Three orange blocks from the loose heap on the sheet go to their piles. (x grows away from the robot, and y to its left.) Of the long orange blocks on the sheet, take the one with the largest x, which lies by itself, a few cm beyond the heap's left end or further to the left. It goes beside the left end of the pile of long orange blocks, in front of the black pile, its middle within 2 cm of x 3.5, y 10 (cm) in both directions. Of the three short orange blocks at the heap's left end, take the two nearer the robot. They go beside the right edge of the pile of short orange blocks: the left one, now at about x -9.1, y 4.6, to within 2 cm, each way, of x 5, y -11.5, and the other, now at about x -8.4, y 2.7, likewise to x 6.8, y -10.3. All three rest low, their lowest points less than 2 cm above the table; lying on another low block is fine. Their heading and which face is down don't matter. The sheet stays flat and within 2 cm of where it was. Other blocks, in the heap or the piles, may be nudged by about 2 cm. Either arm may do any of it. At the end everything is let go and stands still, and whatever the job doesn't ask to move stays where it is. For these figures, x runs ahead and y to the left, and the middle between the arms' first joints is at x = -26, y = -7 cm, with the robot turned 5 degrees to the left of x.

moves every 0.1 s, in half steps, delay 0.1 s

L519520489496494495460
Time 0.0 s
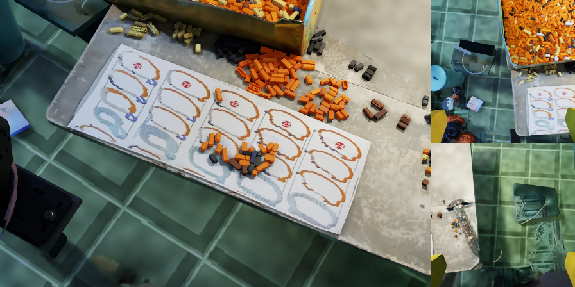C566 R611605306523587543588500453095 L451605386521588543591499458094

L540540478492490493460
L552550470490486489460
L553546472492482488471
L551542477495476489481
L554544478495476489495
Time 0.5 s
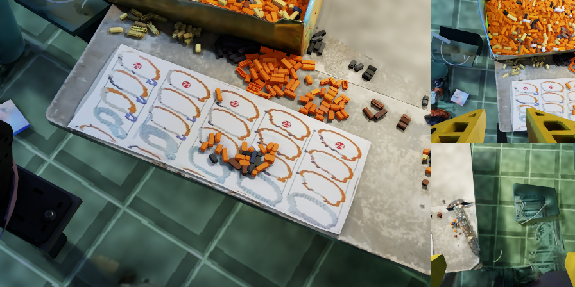C566 R611605306523587543588500453095 L460615380522591535591493460029

L537530489497478490500
L535530490497476490500
L539534488498476492500
L552548479495478494500
L538534486495482494500
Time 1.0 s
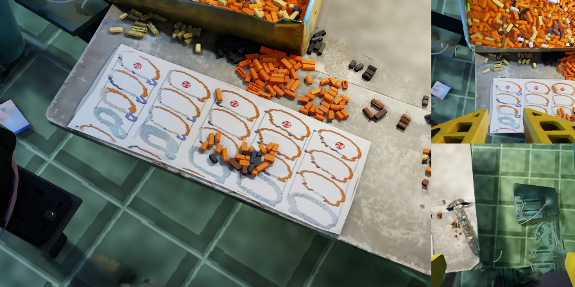C566 R611605306523587543588500453095 L470626373522593530594488469027

L536536491496476495500
L539544490494474496500
L549564481491474500500
L536550487493480499500
L534546492496476500500
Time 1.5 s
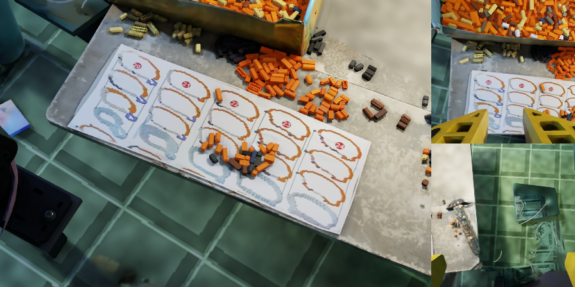C566 R611605306523587543588500453095 L478635369520594526596486477027

L539548490496474500500
L549562481495472503500
L534550488495478503500
L531550491497474504500
L535550490499472503500
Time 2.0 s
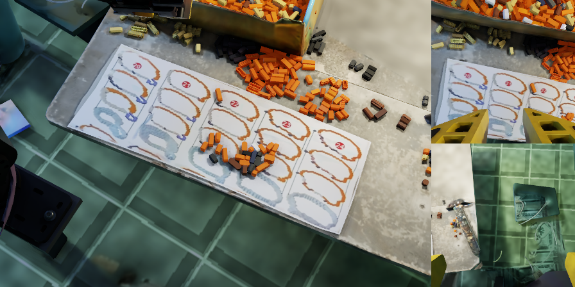C566 R611605306523587543588500453095 L486645365516596523598486488027

L544566481498470505500
L531552485498476505500
L529552490500472504500
L531552490503470505500
L536564482503470505500
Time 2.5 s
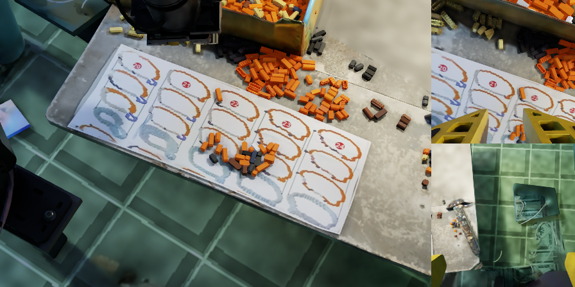C566 R611605306523587543588500453095 L495656361511597523599488502027

L526556485501474506500
L518546491503474505500
L516536497506474504500
L515536495506478504500
L513532496504480505500
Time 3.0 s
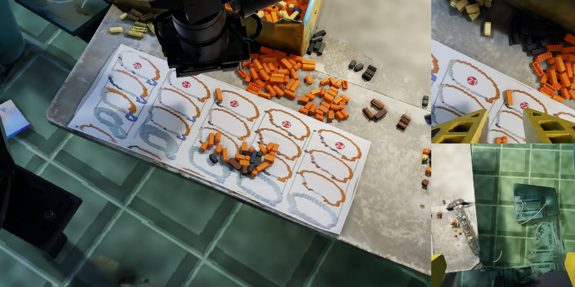C566 R611605306523587543588500453095 L500665357507597523599490513027

L506528499504482505500
L503522501505486506500
L504518498504488505500
L504518498504490505500
L504518498504490505500
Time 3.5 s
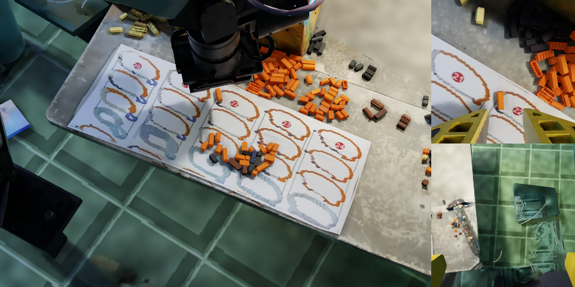C566 R611605306523587543588500453095 L503669356505597524598490520027

L502518499504490507500
L498512501504492507500
L496506502504494507500
L497500504504496505500
L498498505504496505500
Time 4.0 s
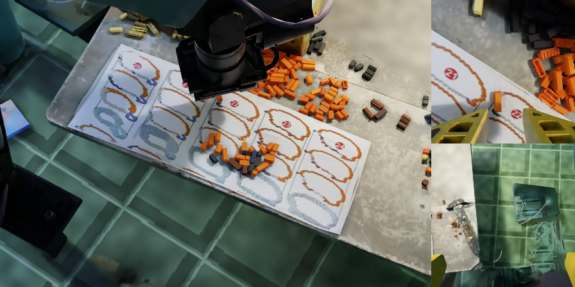C566 R611605306523587543588500453095 L504672355503597524597491523027

L496498506504498505500
L495498504504498505500
L495500504
hold
hold
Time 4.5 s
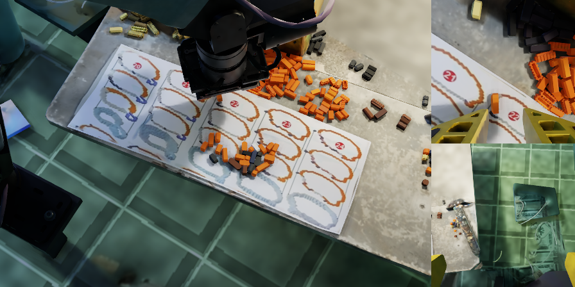C566 R611605306523587543588500453095 L504672356502596527597491524027

hold
hold
hold
L496508495498502505500
L494516492497502508500
L492522493495504509500
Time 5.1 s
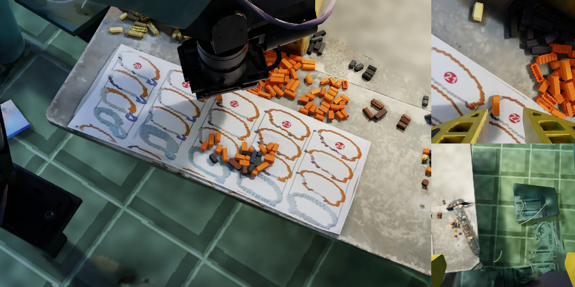C566 R611605306523587543588500453095 L504672356501596527597492524027

L492522493495504509500
L492518493496504506500
L492516493496504506500
L492518493496504506500
L490518494496502506500
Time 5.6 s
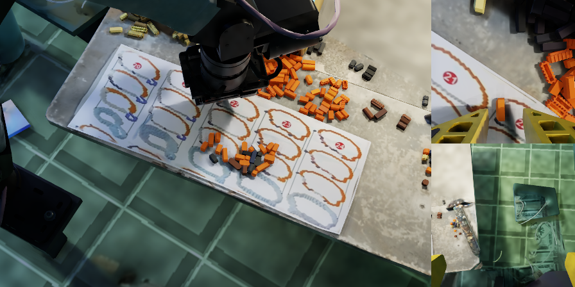C566 R611605306523587543588500453095 L503676355497597525597497523027

L491514495496502506500
L494508496
L496506495
L496504495
L496504495
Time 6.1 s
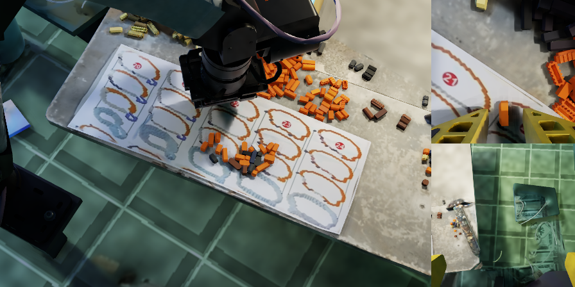C566 R611605306523587543588500453095 L503677354495597525597499523027

L496502495
L496502495
L496502497
L496502497
L498502496
L498502496
L498502496
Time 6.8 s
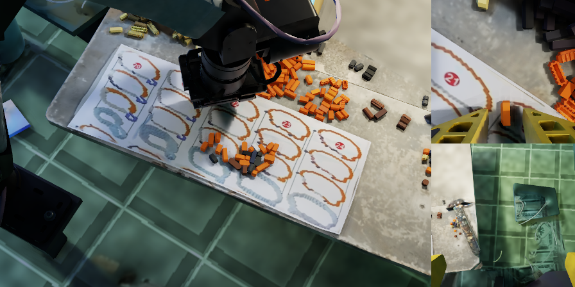C566 R611605306523587543588500453095 L502677354495597524597500522027

L499502498
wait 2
L497502499500500500479
L497502499500500500479
L497502499500500500491
hold
L500488500502500495500
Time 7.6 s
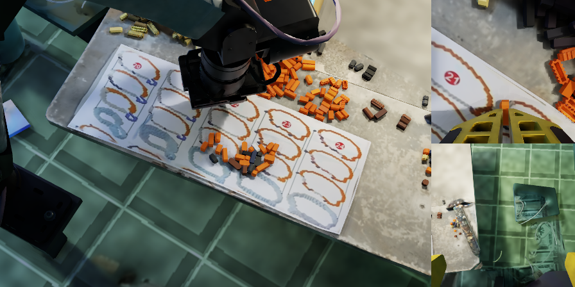C566 R611605306523587543588500453095 L502677354495597524597500522004

L500474500505500491500
L500456504506498484500
L503438510507498479500
L510444511506498481500
L509460509505498487500
L504480507504498494500
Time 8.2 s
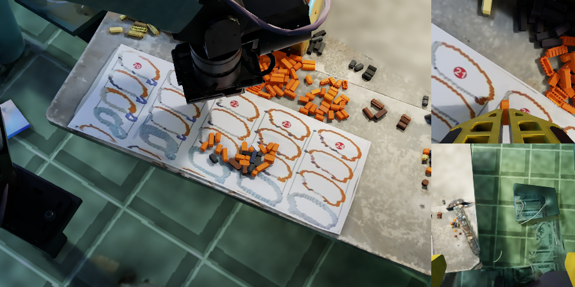C566 R611605306523587543588500453095 L502672354501596526597493522004

L504484507502498495500
L504484507502498495500
L504484507502498495500
L504484507502498495500
L505486506502498495500
L504490505
L504494503
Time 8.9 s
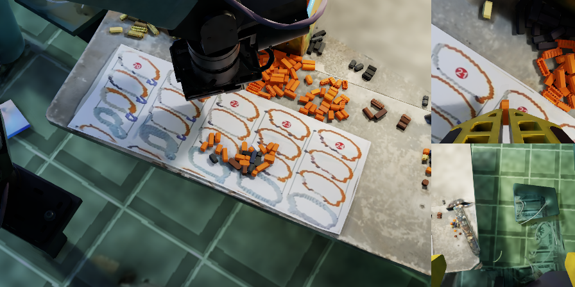C566 R611605306523587543588500453095 L502670354503596527597491523004

L504496503
L504498503
L505498502
L505498502
L504498500
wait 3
L502500517502512499500
L501502535503526501500
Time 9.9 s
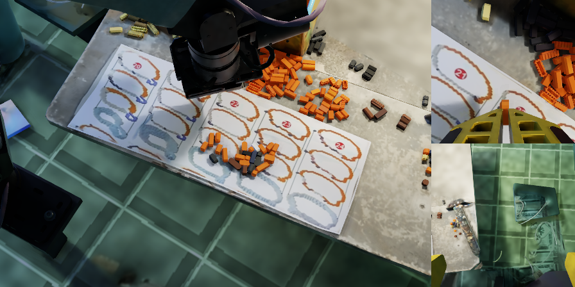C566 R611605306523587543588500453095 L502670355503596527597491522004

L500508547502536504500
L503514547503544505500
L506514530503536505500
L508524521502538508500
L505532515500536509500
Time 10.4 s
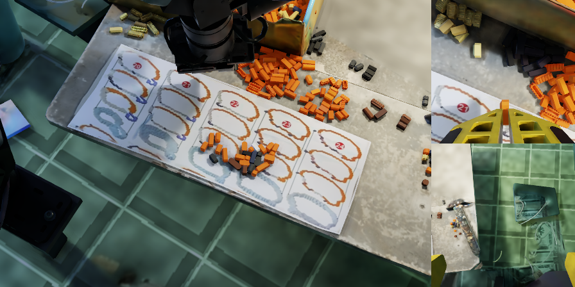C566 R611605306523587543588500453095 L502669363507596528600492504004

L502538517499534512500
L500538513498528510500
L499538507496520511500
L501538502495512509500
L498540501495506509500
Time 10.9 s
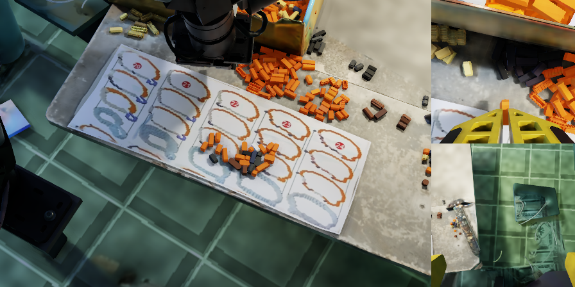C566 R611605306523587543588500453095 L502672365507596526599496490004

L501538502495504509500
L502534504497502508500
L502528504498502505500
L502522504
L501518502
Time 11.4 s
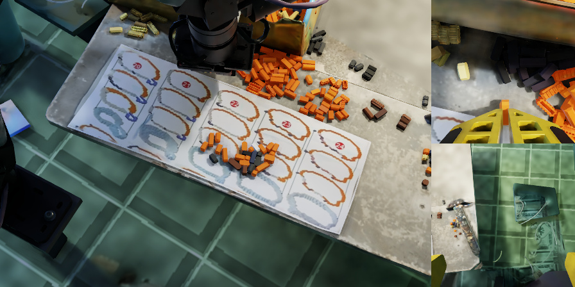C566 R611605306523587543588500453095 L502676365504597525599499489004

L501518502
L499518503
L499518503
L498516501
L498510501
L498504501
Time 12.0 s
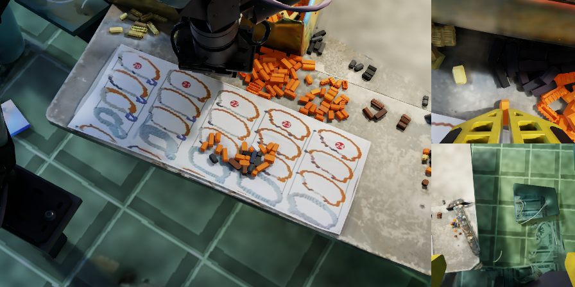C566 R611605306523587543588500453095 L502678366503597524599500488004

hold
hold
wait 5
L497502499498500501509
L497502499498500501509
L502488499501500497506
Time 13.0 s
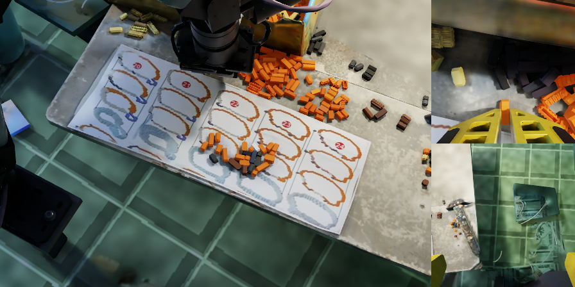C566 R611605306523587543588500453095 L502678366503597524599500488012

L507474501503500492500
L512452503506500486500
L517430507510500480500
L513420480507510477500
L503424452501518479500
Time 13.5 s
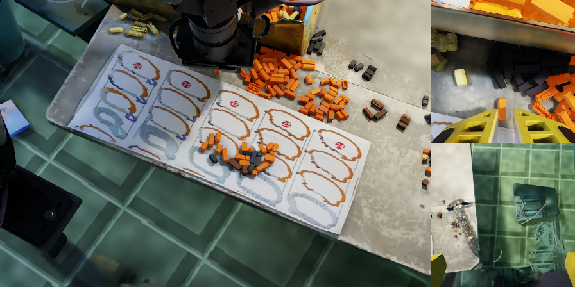C566 R611605306523587543588500453095 L503674367507596526599496488012

L490448420494528487500
L485468401487536495500
L484486394485540501500
L482494395484540503500
L487496424487528502500
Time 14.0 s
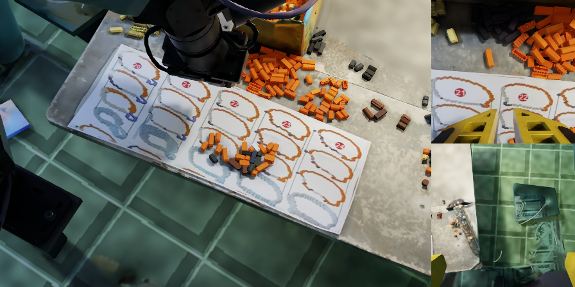C566 R611605306523587543588500453095 L502666354517596521595489471012

L487500433487526504500
L488502439487524504500
L486506435487526506500
L488502448488520503500
L491504458489516505500
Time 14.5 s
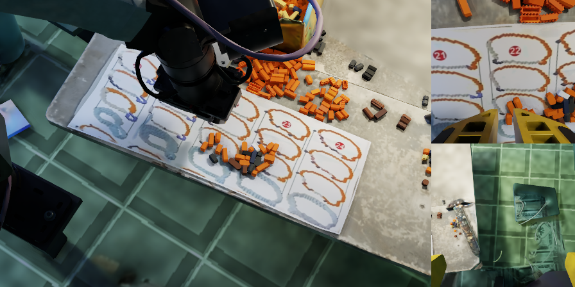C566 R611605306523587543588500453095 L500668341515598511589491456012

L492508466489514505500
L492512466490514507500
L493514468491512509500
L492516470491510509500
L493512472491510509500
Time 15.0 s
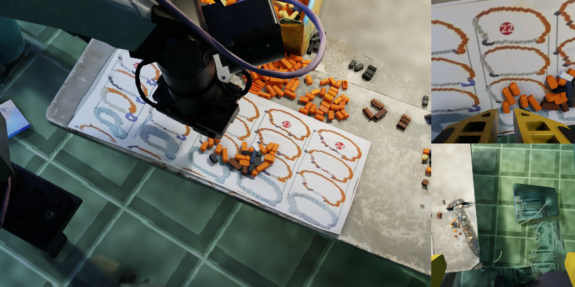C566 R611605306523587543588500453095 L499670338512599506587493452012

L493510472493510508500
L496510473493510508500
L498504477493508504500
L498500483495506503500
L500496487
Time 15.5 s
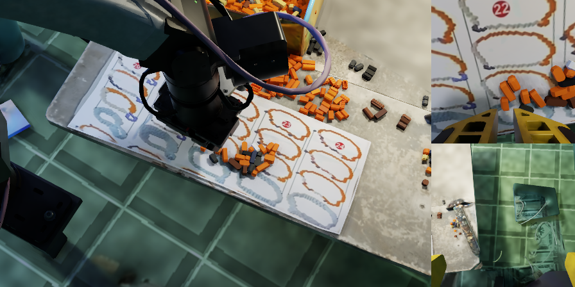C566 R611605306523587543588500453095 L498673335508600503586495449012

L501496488
L501496488
L501496488
L502496490
L502496495
L504496498
